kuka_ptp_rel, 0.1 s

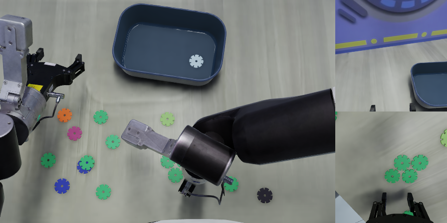R joints 95 22 -122 -115 135 44 -46, 244 -46 37, 0 0 -100, 87 -50 0, 42. L joints 3 25 5 -126 -39 60 18, 462 216 156, 81 -14 -57, -17 -98 -1, 69. Camera 149 2 858, 28 0 -96, -1 -100 -1

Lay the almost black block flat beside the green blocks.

R: PTP_REL {A1 -0.26, A2 3.52, A3 -0.36, A4 -2.05, A5 -2.27, A6 1.09, A7 0.10}
R: GRIP(42.8)
